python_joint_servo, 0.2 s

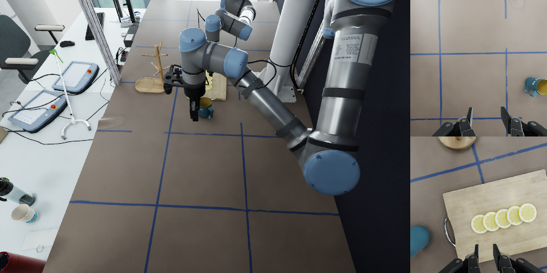R joints 25 -36 90 -103 106 87, 381 36 128, -1 0 -100, -27 -96 0, 30. L joints -76 -95 -129 -61 -134 -20, 436 547 344, 0 0 -100, -2 -100 0, 56. Camera 379 1117 999, 2 -58 -82, -100 -4 0
right.servo_j([0.432, -0.628, 1.572, -1.804, 1.851, 1.526])
right.gripper.move(0.030)
left.servo_j([-1.325, -1.663, -2.258, -1.069, -2.340, -0.351])
left.gripper.move(0.056)

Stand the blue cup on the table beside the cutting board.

right.servo_j([0.455, -0.842, 1.861, -1.884, 1.864, 1.378])
